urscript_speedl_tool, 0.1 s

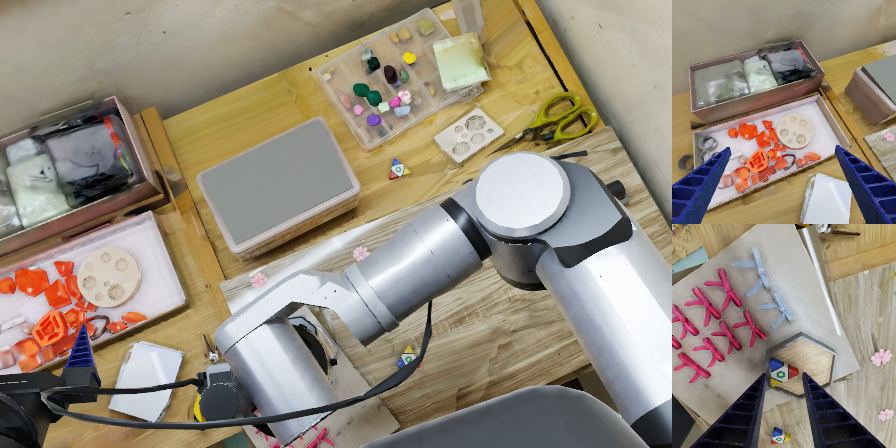R -35 923 21, 1 100 0, -15 0 99, 38. L -337 787 52, -5 60 80, 100 -1 7, 103. Camera 957, 0 97 22, 100 0 0

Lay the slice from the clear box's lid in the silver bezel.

speedl(in_tool([-0.003, -0.002, -0.097, 0.00, 0.00, 0.00]), a=5) # right
rq_move(150) # right
speedl(in_tool([0.000, 0.000, 0.000, 0.00, 0.00, 0.00]), a=5) # left
rq_move(0) # left
